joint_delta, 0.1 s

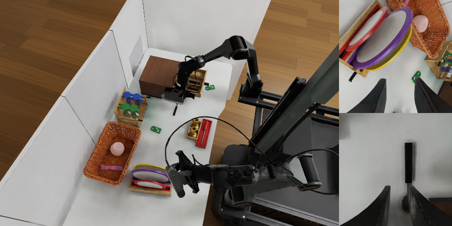R joints 23 117 -80 11 54 -71, 360 -111 77, -1 14 -99, 100 -3 -1, 18. L joints 18 53 -42 -28 47 -21, 261 316 263, 65 -15 -74, 57 -55 61, 30. Camera 206 568 1107, 15 -50 -85, -96 -29 0

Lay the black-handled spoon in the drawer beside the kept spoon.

R491515489521486467498 L500500500500500500501
